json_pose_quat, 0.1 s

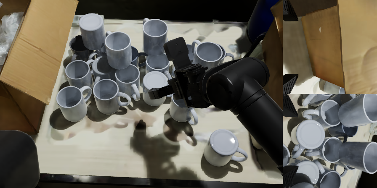R 503 -275 119, 52 25 -81, 44 -90 1, 102. L 265 336 137, 78 -24 -58, -28 -96 3, 108. Camera -2 -200 862, 54 1 -84, 1 -100 -1
{"right": {"position": [0.503, -0.275, 0.119], "rotation": [0.065, -0.928, -0.215, -0.298], "gripper": 0.102}, "left": {"position": [0.265, 0.336, 0.137], "rotation": [0.075, 0.881, -0.118, 0.451], "gripper": 0.108}}

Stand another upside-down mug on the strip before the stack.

{"right": {"position": [0.535, -0.243, 0.119], "rotation": [0.072, -0.920, -0.200, -0.328]}}
